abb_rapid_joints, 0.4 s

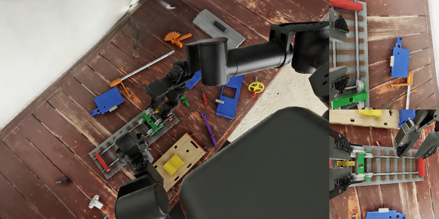R joints -22 -50 48 -122 -6 52 47, 343 -104 154, 7 50 -87, 99 -15 -1, 14. L joints 16 5 -22 -129 18 67 27, 346 64 129, 60 -11 -79, -19 -98 -1, 44. Camera 180 48 953, 18 -20 -96, -75 -66 0
T_ROB_R: MoveAbsJ [-22.1,-49.8,47.9,-122.3,-6.1,52.2,46.6], vmax, fine, tool0;
T_ROB_R: g_MoveTo 14.1;
T_ROB_L: MoveAbsJ [16.4,5.3,-22.3,-129.2,18.0,67.1,26.8], vmax, fine, tool0;
T_ROB_L: g_MoveTo 43.8;

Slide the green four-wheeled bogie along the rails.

T_ROB_R: MoveAbsJ [-17.6,-56.3,44.1,-121.1,-8.3,44.4,45.9], vmax, fine, tool0;
T_ROB_R: g_MoveTo 0.0;
T_ROB_L: MoveAbsJ [12.7,0.5,-27.3,-122.2,22.0,66.9,35.6], vmax, fine, tool0;
